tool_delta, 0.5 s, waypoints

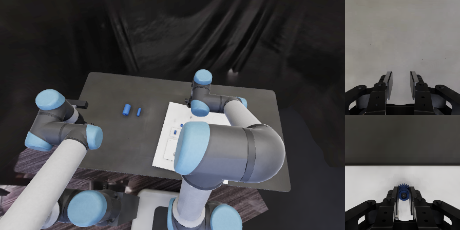R 142 912 480, 0 100 -2, 97 -1 -23, 14. L -396 812 309, 1 100 0, 100 -1 -10, 25. Camera 951, 2 90 44, 100 -2 0

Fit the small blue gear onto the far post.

R500500500500500500513 L500500500500500500499
